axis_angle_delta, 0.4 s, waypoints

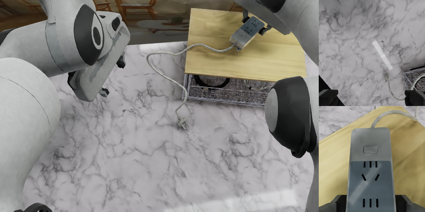R 695 -295 240, -16 21 -96, 75 66 2, 48. L 504 118 309, -13 -24 -96, 88 -48 0, 76. Camera 87 40 960, 45 -4 -89, -9 -100 0

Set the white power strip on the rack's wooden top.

right position: 1.0 -0.8 -2.7; rotation: -0.09 0.07 0.99 11.2; gripper: 0.5
left position: -0.3 1.2 1.1; rotation: 0.57 -0.32 -0.76 1.7; gripper: 7.7
